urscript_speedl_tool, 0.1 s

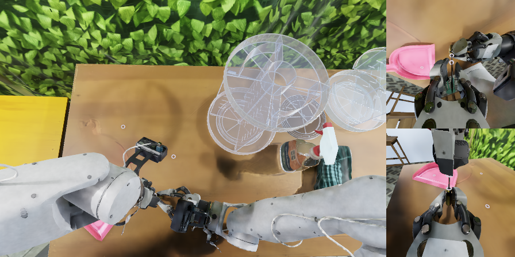R -50 660 -2, -94 16 29, 29 -6 96, 14. L -70 602 1, 19 98 -4, 89 -19 -41, 13. Camera 720, 7 96 29, 100 -7 0

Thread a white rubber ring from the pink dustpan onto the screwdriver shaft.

speedl(in_tool([0.000, 0.000, 0.000, 0.00, 0.00, 0.00]), a=5) # right
rq_move(255) # right
speedl(in_tool([-0.015, -0.005, -0.117, -0.01, -0.04, 0.00]), a=5) # left
rq_move(212) # left
